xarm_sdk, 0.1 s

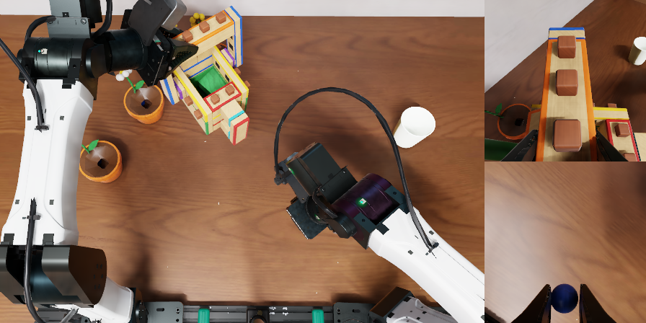R 203 -84 156, 22 18 -96, 61 -79 -1, 17. L 428 125 346, 47 -71 -52, -82 -57 4, 31. Camera 24 31 901, 34 0 -94, 0 -100 0
right.set_servo_cartesian([203.5, -84.4, 156.3, -179.4, -16.3, 37.6])
right.set_gripper_position(164)
left.set_servo_cartesian([428.0, 125.2, 346.5, 175.8, -58.8, -51.4])
left.set_gripper_position(293)

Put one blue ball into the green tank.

right.set_servo_cartesian([234.9, -85.8, 216.0, -179.8, -27.8, 36.1])
right.set_gripper_position(145)
left.set_servo_cartesian([452.2, 104.3, 350.6, 178.7, -59.3, -54.4])
left.set_gripper_position(0)
